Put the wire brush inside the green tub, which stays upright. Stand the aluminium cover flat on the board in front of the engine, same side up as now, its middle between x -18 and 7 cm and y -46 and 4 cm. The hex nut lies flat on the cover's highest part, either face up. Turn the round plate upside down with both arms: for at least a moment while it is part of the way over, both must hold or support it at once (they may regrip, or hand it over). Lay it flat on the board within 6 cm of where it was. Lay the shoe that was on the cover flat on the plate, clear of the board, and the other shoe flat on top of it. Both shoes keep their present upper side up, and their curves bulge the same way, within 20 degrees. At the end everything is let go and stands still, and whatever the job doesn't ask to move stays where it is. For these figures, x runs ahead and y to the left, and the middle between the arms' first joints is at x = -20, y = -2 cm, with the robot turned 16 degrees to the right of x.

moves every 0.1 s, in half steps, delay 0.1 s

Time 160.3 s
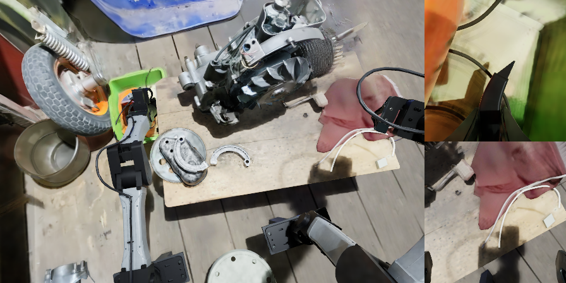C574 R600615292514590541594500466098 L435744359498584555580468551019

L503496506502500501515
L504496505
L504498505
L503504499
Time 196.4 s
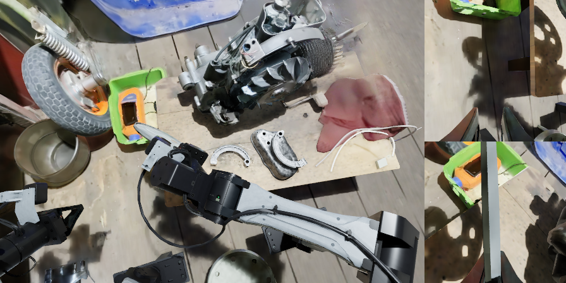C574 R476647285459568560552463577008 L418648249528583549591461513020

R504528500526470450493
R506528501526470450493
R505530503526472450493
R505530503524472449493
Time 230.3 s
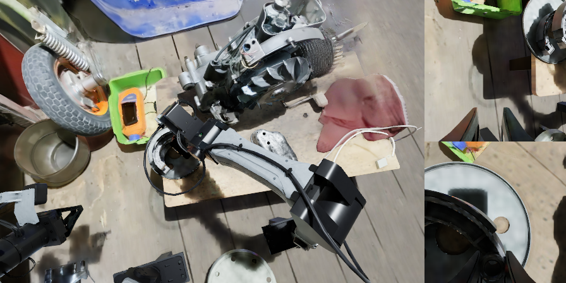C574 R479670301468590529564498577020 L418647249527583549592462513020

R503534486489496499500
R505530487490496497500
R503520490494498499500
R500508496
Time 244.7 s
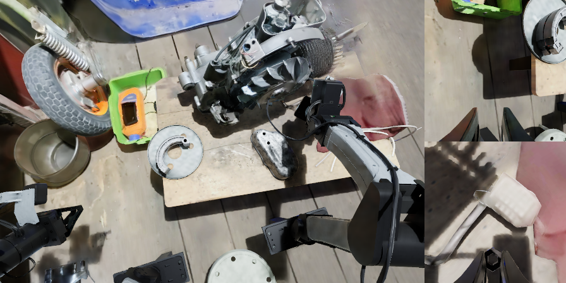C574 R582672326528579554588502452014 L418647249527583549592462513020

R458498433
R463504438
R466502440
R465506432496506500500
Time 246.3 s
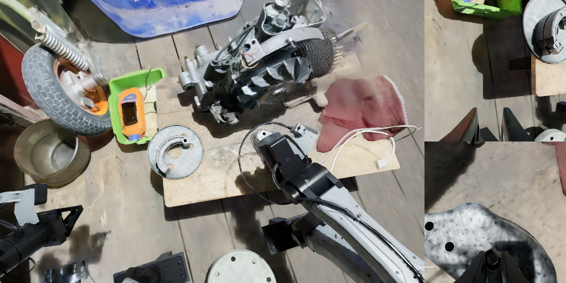C574 R555665289525580554589503455014 L418647249527583549592462513020

R504528479501508494500
R509526487501508494500
R513530489499506493500
R512534490499504493500
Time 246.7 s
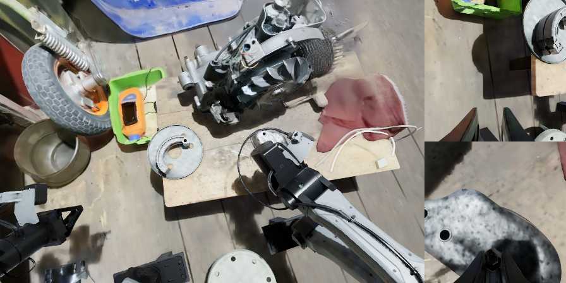C574 R554668286525580554588504453014 L418647249527583549592462513020

R510530494499504493500
R509524496499502493500
R509520500497502492500
R507518504497502492500
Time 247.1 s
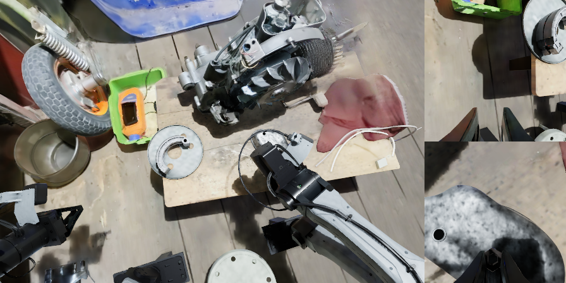C574 R554670286525580554588505452014 L418647249527583549592462513020

R509518505497502492500
R508514502497502492536
R509512500497502492536
R509512500497502492518
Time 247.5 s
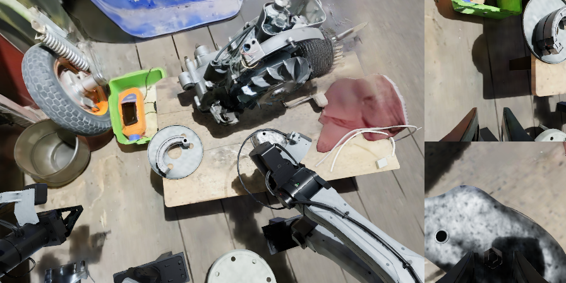C574 R554671287525580554588504453040 L418647249527583549592462513020

R509510500499502493500
R509510500499502493500
R509510500499502493500
R510510498499502493500
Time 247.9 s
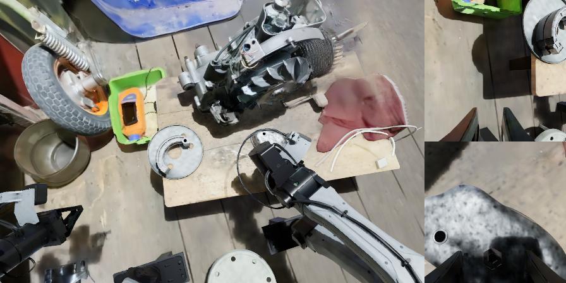C574 R554671287526580554588503452049 L418647249527583549592462513020

R508508497
R506506497
R504504497
hold
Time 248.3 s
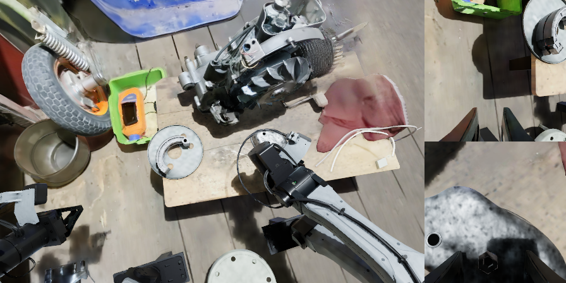C574 R555672287528579554588501452049 L418647249527583549592462513020

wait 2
R497492505
R495480513
R495454513
R494426511
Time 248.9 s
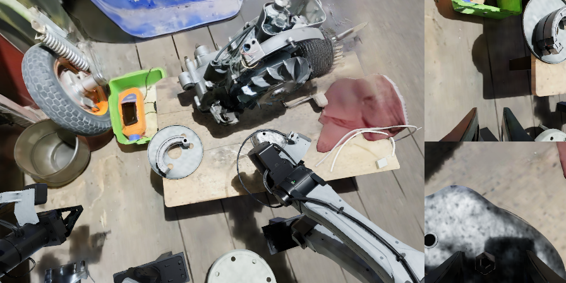C574 R555672287530580552588499452049 L418647249527583549592462513020

R487398502504498505500
R483380493507500508500
R479372489511500510500
R475372487512502511500
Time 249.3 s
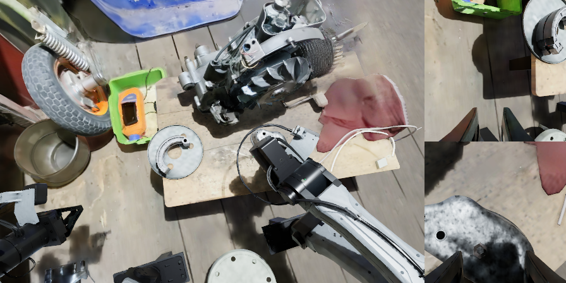C574 R556658285532581550588495452049 L418647249527583549592462513020

R480400492511502510500
R484424496511504510500
R489456499507504508500
R492474503506502505500
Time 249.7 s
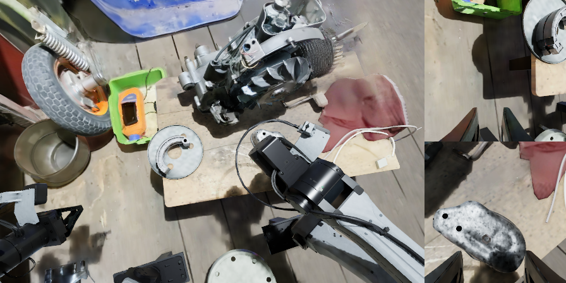C574 R553644283530580552588498452049 L418647249527583549592462513020

R495484502504502505500
R495484502
R495486502
R495484502
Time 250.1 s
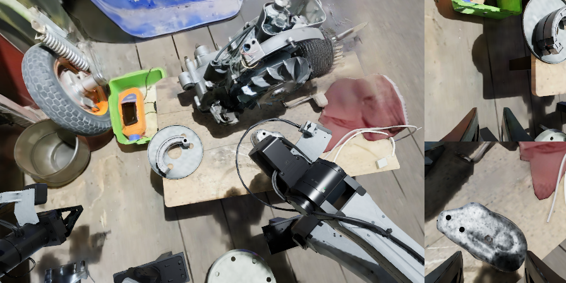C574 R553643283530580552587499451049 L418647249527583549592462513020

R495488502
R497492501
hold
hold
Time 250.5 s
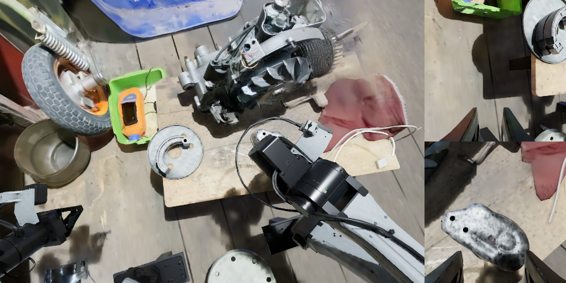C574 R553642283529580553587501451049 L418647249527583549592462513020

hold
hold
hold
hold
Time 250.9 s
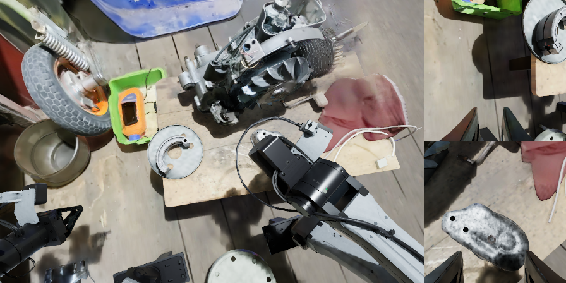C574 R553641283529580553587501451049 L418647249527583549592462513020

hold
hold
hold
hold
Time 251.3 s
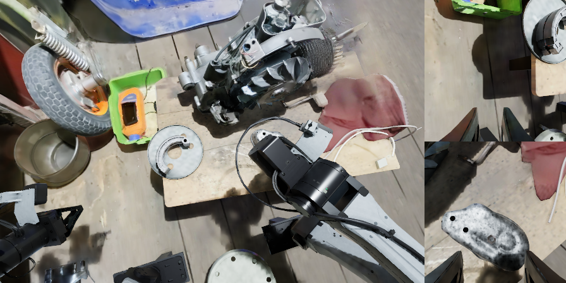C574 R553641283529580553587501451049 L418647249527583549592462513020

hold
hold
hold
hold
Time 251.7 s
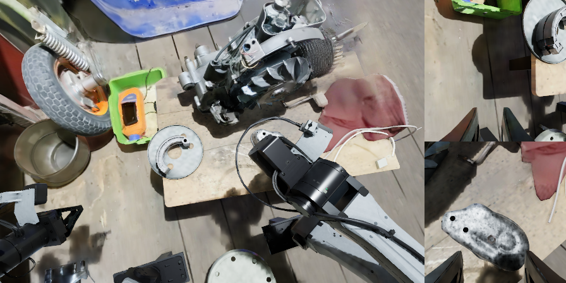C574 R553641283529580553587501451049 L418647249527583549592462513020

done
